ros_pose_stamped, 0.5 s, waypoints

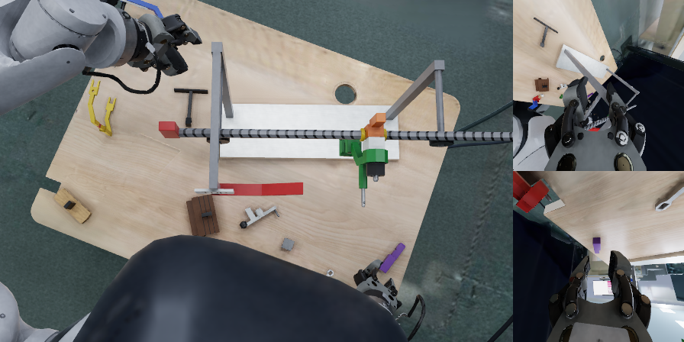R 239 -241 57, 48 -15 -86, 31 95 0, 34. L 449 228 341, 43 -35 -83, 72 -43 55, 31. Camera 193 9 1092, 15 6 -99, 37 -93 0
right_pose: {position: {x: 0.2395, y: -0.2411, z: 0.0574}, orientation: {x: 0.149, y: 0.953, z: -0.040, w: 0.260}}
right_gripper: {position: 0.0341}
left_pose: {position: {x: 0.4487, y: 0.2283, z: 0.3410}, orientation: {x: 0.838, y: 0.462, z: 0.108, w: 0.270}}
left_gripper: {position: 0.0310}

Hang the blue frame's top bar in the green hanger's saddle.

right_pose: {position: {x: 0.2391, y: -0.2412, z: 0.0572}, orientation: {x: 0.149, y: 0.953, z: -0.040, w: 0.259}}
right_gripper: {position: 0.0330}
left_pose: {position: {x: 0.4798, y: 0.3675, z: 0.1729}, orientation: {x: 0.722, y: 0.682, z: 0.108, w: 0.037}}
left_gripper: {position: 0.0320}
